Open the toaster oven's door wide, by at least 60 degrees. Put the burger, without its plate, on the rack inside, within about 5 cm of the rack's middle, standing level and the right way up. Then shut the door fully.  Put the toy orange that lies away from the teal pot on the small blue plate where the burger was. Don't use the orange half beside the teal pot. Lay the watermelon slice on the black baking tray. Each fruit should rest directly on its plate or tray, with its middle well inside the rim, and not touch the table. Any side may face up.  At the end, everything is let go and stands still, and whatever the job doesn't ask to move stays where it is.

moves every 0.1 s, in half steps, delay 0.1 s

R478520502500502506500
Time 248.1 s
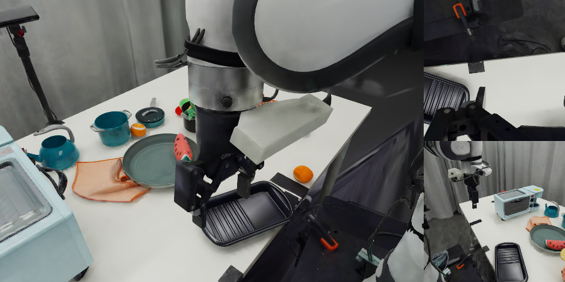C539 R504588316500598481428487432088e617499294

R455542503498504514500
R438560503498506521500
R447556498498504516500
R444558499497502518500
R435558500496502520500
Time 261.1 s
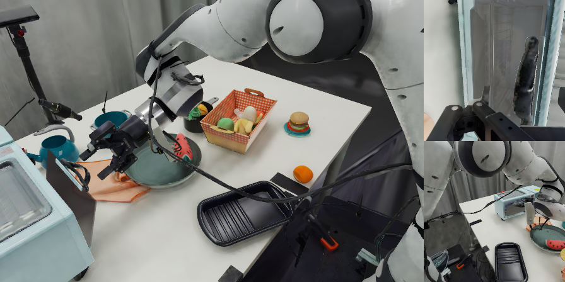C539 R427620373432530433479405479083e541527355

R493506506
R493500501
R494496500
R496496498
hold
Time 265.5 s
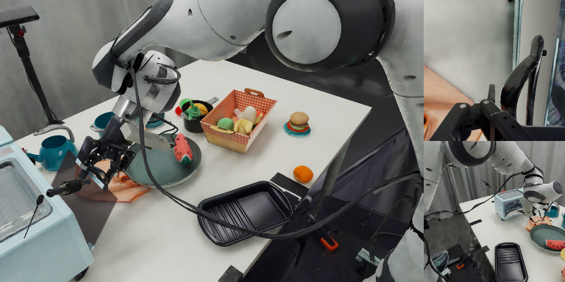C539 R427632374450571451449430450068e537522343

R510592517509496493519
R505596515513496490511
R499578513509496493510
R492556510506496496500
R489538511
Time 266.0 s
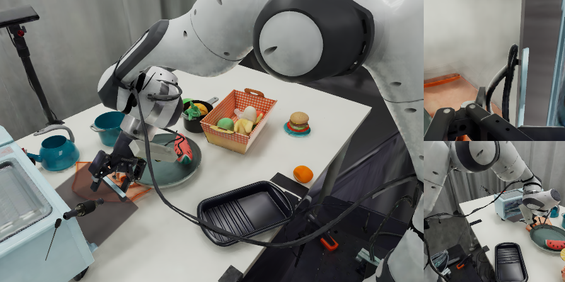C539 R431646376455577454445436447088e534526344

R486528514
R494508521
R499492528
R509472536
R519452538498496506500
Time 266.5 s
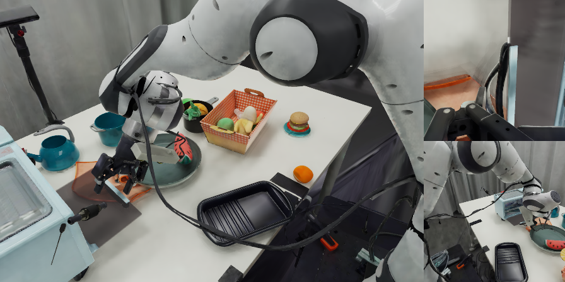C539 R432648378456578455444437446088e534526344

R542420539494496509500
R562392538489496511500
R582376538486496514500
R592366533486496514500
R571402516489494511500
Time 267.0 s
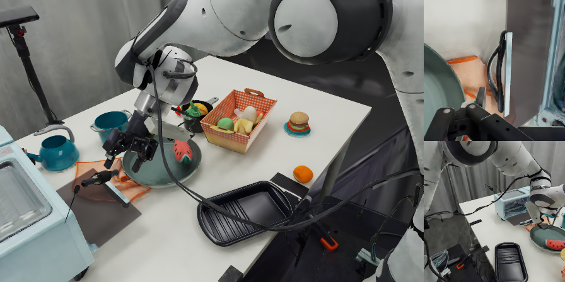C539 R440633387452575454447434447088e540520345

R544442498493494508500
R519478484494494504500
R505500478495494502500
R500506483495494502500
R499502487497494503500
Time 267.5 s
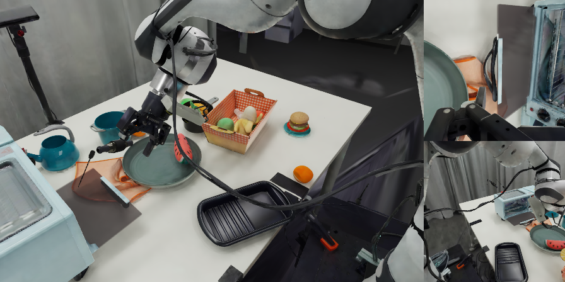C539 R448623390450572452448431449088e548514345

R496500494497496503500
R494500498
R495500502
R494500504
R495500507
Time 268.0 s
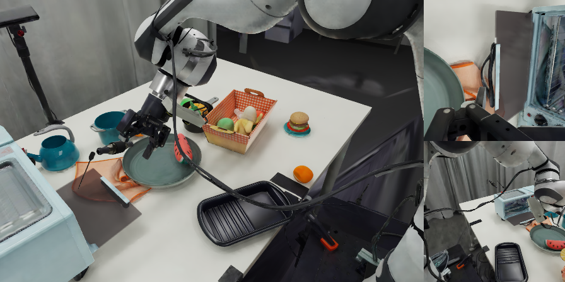C539 R448623388451571450450430449088e548514345

R495500507
R495500507
R494500504
R493500501
R493500501
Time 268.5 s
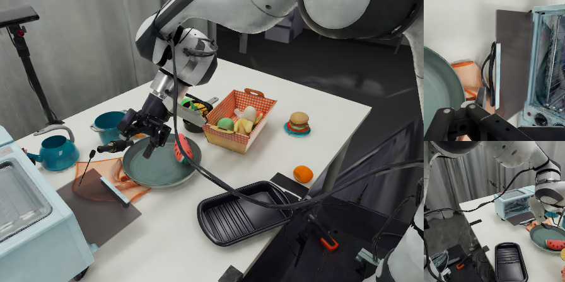C539 R448623388451571450450430449088e548514345

R496500500
hold
hold
hold
hold
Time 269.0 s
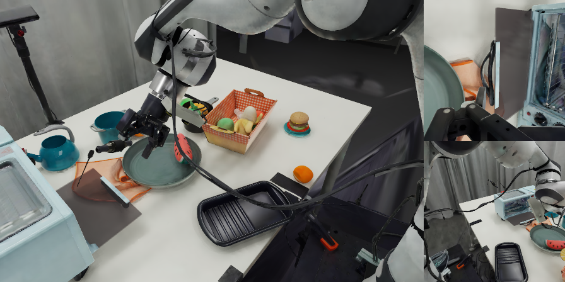C539 R447624388451571450450429449088e548514345

R510496502505516498500
R518494503509532495500
R531492504512546492500
R542486493513554488500
R550480488514556486500
R556478484512558486500
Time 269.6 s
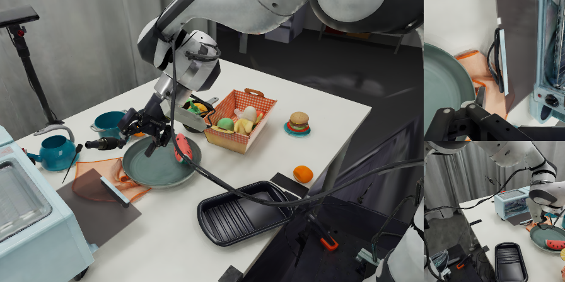C539 R447624392443574464440432458088e550511342

R563478484511558485500
R565480488511558485500
R569482489508558486500
R568482491508558486500
R570484492506558485500
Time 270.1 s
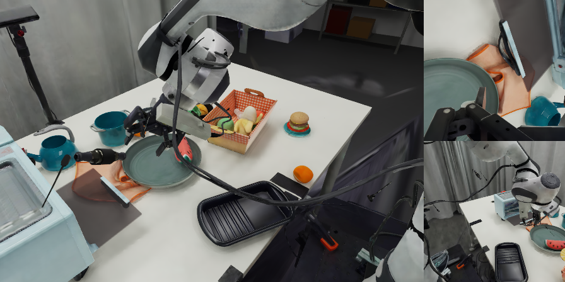C539 R454622393441580488423440479088e556503332

R569484494503558486500
R571484495502558486500
R575486496500558485500
R578486499499556487500
R580486500498556488500
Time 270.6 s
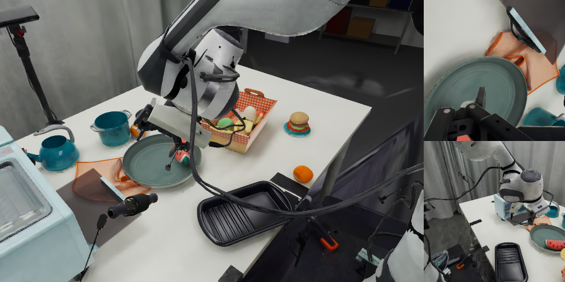C539 R461622394447584507416447506088e561500327

R583486504496556490500
R585486504495556491500
R585486502491556494500
R585486502490556498500
R586488501488554504500
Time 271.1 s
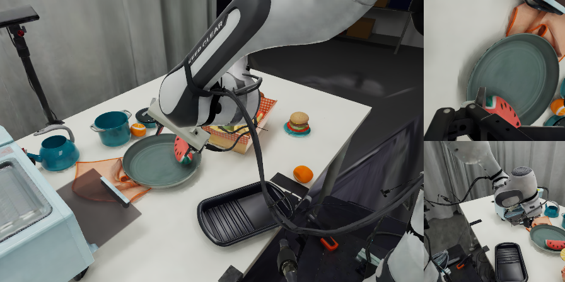C539 R474622398461590521420456541088e566498325

R584488500487554505500
R586490501485554509500
R587492503487552512500
R590494507486552514500
R591494509487550516500
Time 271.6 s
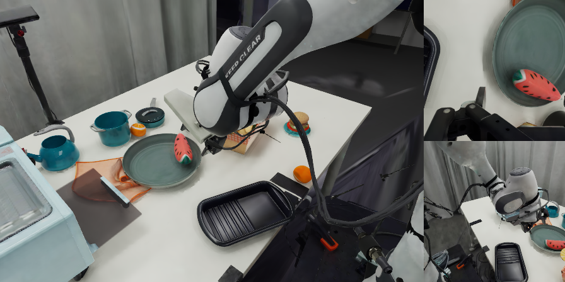C539 R488623403468591524441460570088e573496325

R592496512486550518500
R594496513486550523500
R594498513488550525500
R592500512489546526500
R565498500494530519500
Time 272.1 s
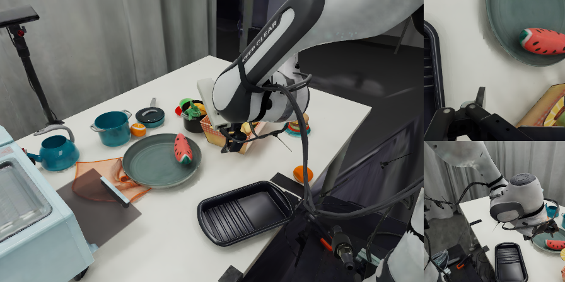C539 R506625409467591526473464589088e578495325

R564500502496528520500
R569502506497532523500
R561502505499526519500
R567502516497528523500
R574502526498530525500
